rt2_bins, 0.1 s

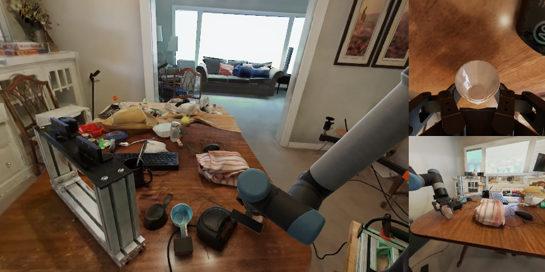R 388 -33 36, 6 -58 -81, 100 9 1, 44. Camera 248 503 563, 54 -72 -44, -78 -63 8

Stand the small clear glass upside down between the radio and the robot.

0 128 128 128 128 128 128 38
